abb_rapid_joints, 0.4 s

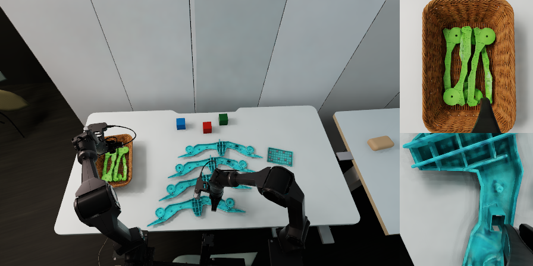R joints 54 114 -62 -5 43 -16, 192 -27 44, 1 -1 -100, 97 -24 1, 9. L joints 24 93 -74 -10 55 22, 367 433 239, 36 4 -93, 9 -100 -1, 45. Camera -147 49 1095, 56 -2 -83, -6 -100 -2
T_ROB_R: MoveAbsJ [53.7,114.3,-62.0,-5.1,42.5,-16.3], vmax, fine, tool0;
T_ROB_R: g_MoveTo 8.7;
T_ROB_L: MoveAbsJ [24.0,92.8,-74.5,-10.1,55.0,21.7], vmax, fine, tool0;
T_ROB_L: g_MoveTo 45.4;

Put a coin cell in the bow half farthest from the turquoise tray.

T_ROB_R: MoveAbsJ [54.7,114.3,-61.2,-4.8,41.9,-15.5], vmax, fine, tool0;
T_ROB_R: g_MoveTo 0.0;
T_ROB_L: g_MoveTo 46.0;
